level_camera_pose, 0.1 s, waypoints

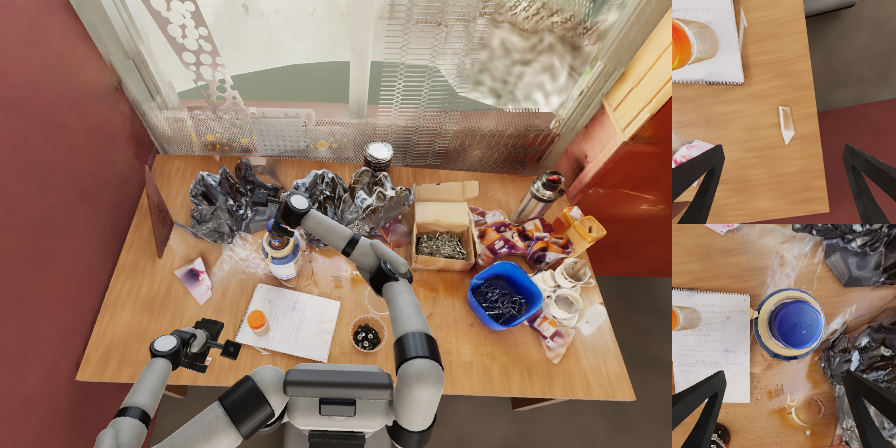R -167 999 605, -34 94 7, 20 -1 98, 89. L -361 1099 250, 0 100 0, -24 0 -97, 88. Camera 1335, 0 86 52, 100 1 0
R458750401466594507520499598089 L410775312500600500476500403088

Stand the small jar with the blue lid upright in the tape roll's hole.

R463749399467594506519500598090 L410775312500600500476500403090
